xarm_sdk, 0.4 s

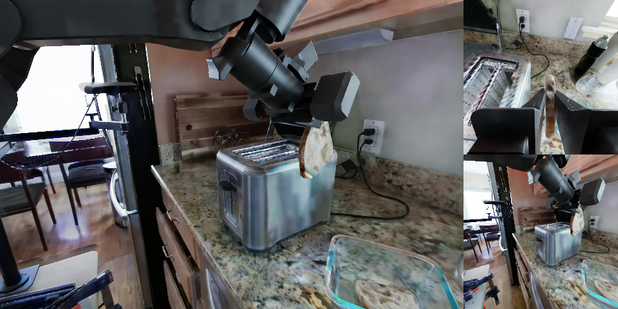R 577 -89 286, 82 3 -57, 10 -99 10, 9. Camera 263 -356 351, 47 83 -29, 87 -50 -2
arm.set_servo_cartesian([576.9, -89.5, 286.1, 169.8, -54.5, 14.3])
arm.set_gripper_position(87)

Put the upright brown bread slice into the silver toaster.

arm.set_servo_cartesian([587.1, -45.0, 305.3, 175.1, -57.3, 5.3])
arm.set_gripper_position(83)
